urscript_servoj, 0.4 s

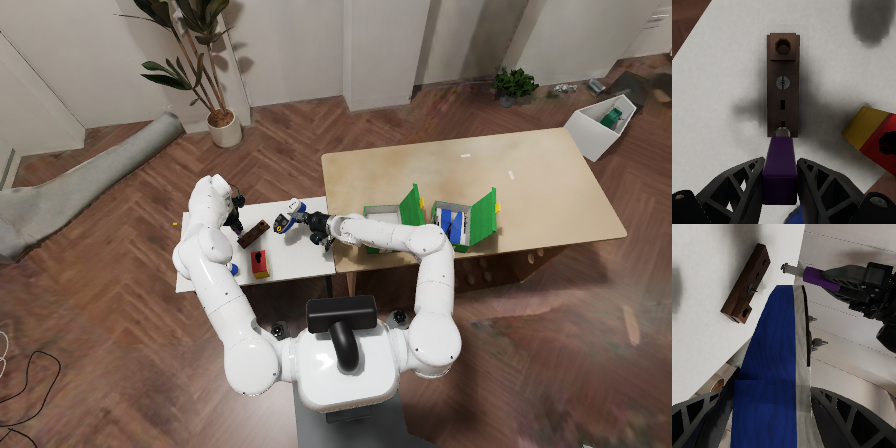R joints -11 -72 -30 -69 -21 -1 -18, 556 144 141, 47 83 -32, -14 42 90, 50. L joints -19 -64 76 -49 -84 27 -55, 535 365 125, 2 -1 -100, -76 -65 -1, 20. Camera -127 11 1316, 48 -2 -88, -8 -100 -2
servoj([-0.1879, -1.2518, -0.5184, -1.2120, -0.3722, -0.0092, -0.3116]) # right
rq_move(94) # right
servoj([-0.3245, -1.1172, 1.3178, -0.8578, -1.4676, 0.4695, -0.9576]) # left
rq_move(191) # left

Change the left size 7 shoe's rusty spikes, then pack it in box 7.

rq_move(229) # right
servoj([-0.3925, -1.0836, 1.3055, -0.9475, -1.4809, 0.4636, -0.9388]) # left
rq_move(255) # left
